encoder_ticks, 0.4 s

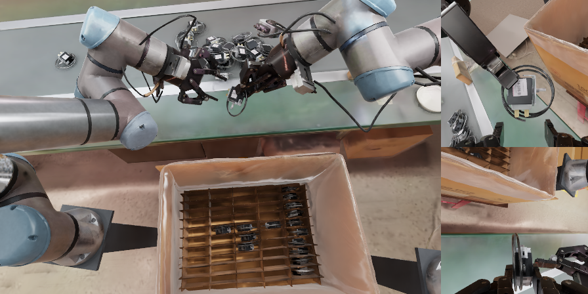R joints 118 -71 103 -138 -50 20, 401 64 236, -12 66 -74, -21 71 67, 26. L joints 47 -81 130 -177 -115 -109, 417 135 214, 12 -69 -71, -81 34 -47, 52. Camera 50 52 737, 35 10 -93, 12 -99 -6
3396,1242,3223,478,1479,2277,26,2579,1130,3523,31,736,803,52

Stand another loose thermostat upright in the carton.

3571,1125,3227,574,1303,2138,0,2761,1097,3482,268,694,1005,52
